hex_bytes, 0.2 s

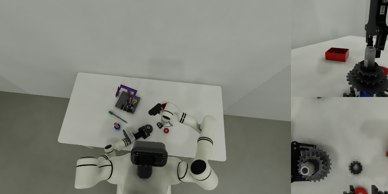R 135 1205 275, 0 100 1, 76 0 65, 37. L 26 1258 249, 79 35 51, 55 0 -84, 43. Camera 1282, 1 92 38, 100 -1 0

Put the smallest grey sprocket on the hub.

8DB80190E8008008005C7800800800800800800463
